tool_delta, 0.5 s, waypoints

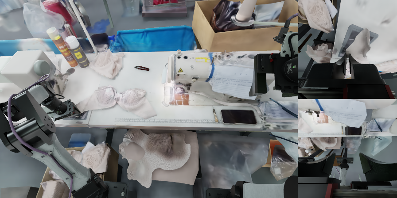R 314 390 257, 1 89 45, 100 3 -8, 87. L -433 681 369, -3 100 9, -33 -9 94, 9. Camera 700, -7 84 54, 100 9 0

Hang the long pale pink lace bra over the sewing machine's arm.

R500500500 L485480362471490554491
